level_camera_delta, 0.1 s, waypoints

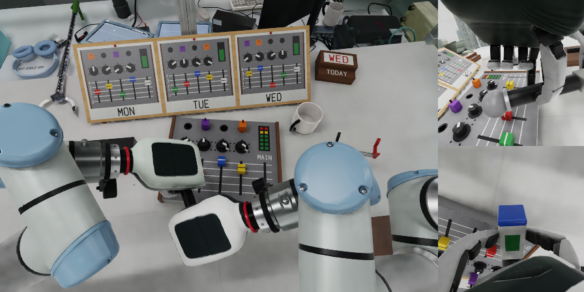R -44 609 74, -13 95 29, -92 0 -39, 31, tips 26 106 205, 30 151 206, 11 102 144, -14 105 142, -31 108 141. L -92 611 185, 1 100 -2, 93 0 38, 29, tips -29 97 211, -32 141 212, -14 98 148, 10 103 143, 26 109 141. Camera 779, 0 89 46, 100 0 0

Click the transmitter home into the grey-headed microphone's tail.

R498499504500499500469t501499501i500499500 L500500500500500500471t500500500i500500500l500500500
